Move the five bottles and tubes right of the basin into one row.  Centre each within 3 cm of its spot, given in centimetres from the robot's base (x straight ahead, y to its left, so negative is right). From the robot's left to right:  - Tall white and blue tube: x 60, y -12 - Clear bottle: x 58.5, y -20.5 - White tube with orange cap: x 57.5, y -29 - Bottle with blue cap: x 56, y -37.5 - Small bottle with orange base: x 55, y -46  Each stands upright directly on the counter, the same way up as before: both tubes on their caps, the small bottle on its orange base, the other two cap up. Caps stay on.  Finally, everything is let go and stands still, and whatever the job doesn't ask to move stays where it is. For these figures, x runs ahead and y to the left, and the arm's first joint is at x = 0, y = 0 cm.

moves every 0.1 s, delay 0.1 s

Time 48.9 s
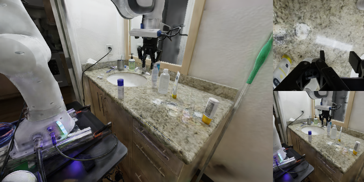C526 R513539390497600501421497561049e414432338

R447509490499515496500
R447510490499515496500
R447510491499515497500
R450509492500514497500
R455507494500513497500
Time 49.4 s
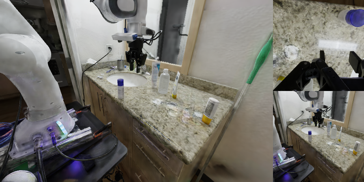C526 R495543387498600499433499574049e401433332

R461506495501511497500
R473503497501507498500
R477502498501506498500
R481501499501506498500
R481502500501505498500
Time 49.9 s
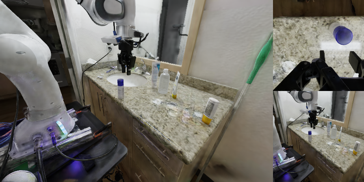C526 R486546386498600499441500580049e392434328

R482502500501505498500
R484501500501504498500
R485501501502504499500
R485500501502504499500
R485500501501504499500
